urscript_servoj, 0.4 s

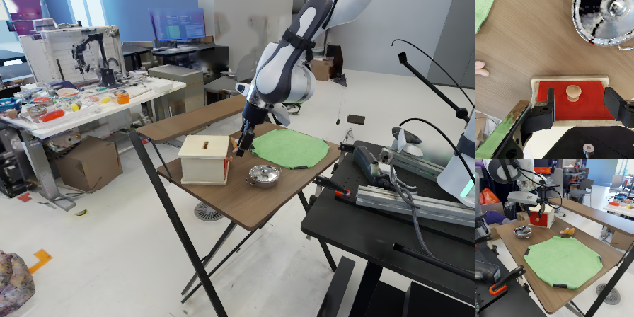R joints 15 34 3 -122 30 174 -45, 614 171 98, 28 18 -94, -54 84 0, 61. Camera 146 845 529, 50 -71 -50, -82 -58 0
servoj([0.2584, 0.5922, 0.0509, -2.1269, 0.5269, 3.0392, -0.7934])
rq_move(75)

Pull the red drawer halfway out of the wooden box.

servoj([0.2569, 0.7055, 0.0632, -2.0271, 0.5287, 3.0630, -0.7947])
rq_move(111)
